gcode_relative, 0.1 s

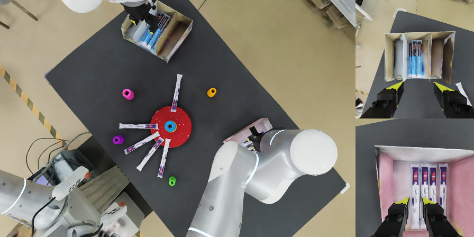R 796 -240 42, 0 0 -100, -17 -99 0, 23. L 745 349 153, 0 0 -100, 33 -94 0, 59. Camera 601 -7 845, 3 4 -100, 77 -64 0

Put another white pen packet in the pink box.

T1 G91 G1 X-2.0 Y1.1 Z13.7 A-0.1 B0.3 C0.3 S22.7
T2 G91 G1 X0.0 Y0.0 Z0.0 A0.0 B0.0 C0.0 S60.1
